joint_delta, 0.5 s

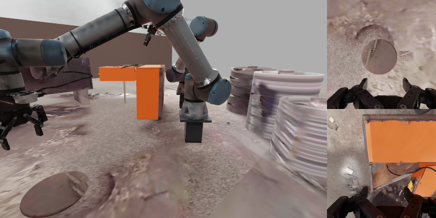R joints 44 -127 111 -94 -70 -42, 371 -384 562, 47 1 -88, 0 100 1, 88. L joints 116 -51 79 -117 -91 44, 590 741 201, 1 -3 -100, 30 95 -2, 88. Camera 128 1172 453, 5 -95 -30, -100 -5 0

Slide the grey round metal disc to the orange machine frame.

L563611447482485589500
